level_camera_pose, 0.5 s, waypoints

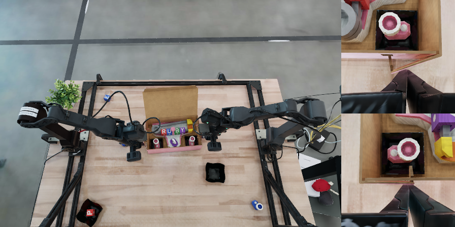R 154 973 339, -42 91 -4, -10 0 100, 0. L -137 972 301, 42 91 4, 10 -1 -100, 0. Camera 1041, 0 90 43, 100 0 0
R538743335458591496490500600000 L466743325542591504510499400000

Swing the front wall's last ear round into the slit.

R539743335458591496490500600000 L469743328542591504510500400000
